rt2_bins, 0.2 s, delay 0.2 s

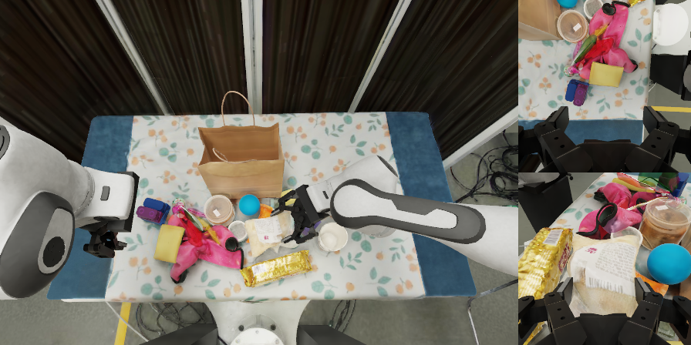R 378 -67 62, -29 72 -63, 92 38 0, 67. L 331 252 316, 2 -1 -100, -100 -1 -2, 85. Camera 199 -32 896, 38 3 -92, 1 -100 -3

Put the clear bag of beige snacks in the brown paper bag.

0 128 128 164 126 131 123 173 128 128 128 128 128 128 0
